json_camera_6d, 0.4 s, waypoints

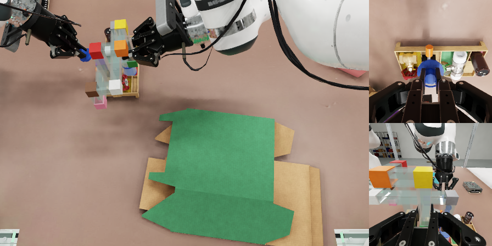R -149 -180 750, -91 22 34, -7 -91 40, 24. L -294 -202 848, 48 33 81, -2 -92 39, 17. Camera 834, 1 -40 -92
{"right": {"position": [-0.149, -0.180, 0.750], "rotation": [-0.400, -0.346, -0.848, -0.066, -0.913, 0.404], "gripper": 0.024}, "left": {"position": [-0.294, -0.202, 0.848], "rotation": [-0.879, 0.204, 0.430, -0.023, -0.920, 0.391], "gripper": 0.017}}

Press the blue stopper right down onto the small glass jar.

{"right": {"position": [-0.156, -0.182, 0.758], "rotation": [-0.393, -0.357, -0.848, -0.041, -0.914, 0.404], "gripper": 0.000}, "left": {"position": [-0.293, -0.202, 0.848], "rotation": [-0.879, 0.204, 0.430, -0.022, -0.920, 0.391], "gripper": 0.000}}
